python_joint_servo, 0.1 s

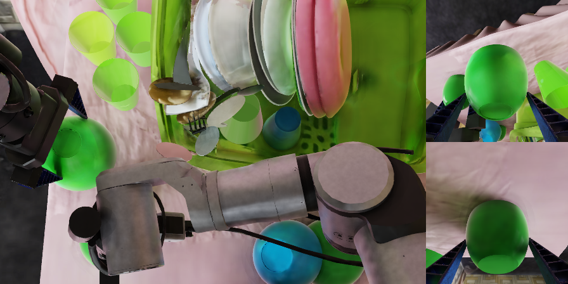R joints -83 -7 83 -86 -67 64 98, 228 180 41, -1 20 -98, -100 -2 1, 99. L joints -50 63 -38 -93 86 88 -16, 368 231 114, -8 -20 -98, 94 -34 0, 102. Camera 179 6 974, 22 0 -98, -1 -100 0
right.servo_j([-1.446, -0.122, 1.450, -1.494, -1.168, 1.125, 1.718])
right.gripper.move(0.099)
left.servo_j([-0.867, 1.100, -0.672, -1.625, 1.507, 1.532, -0.271])
left.gripper.move(0.102)

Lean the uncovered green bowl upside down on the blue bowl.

right.gripper.move(0.057)
left.gripper.move(0.062)
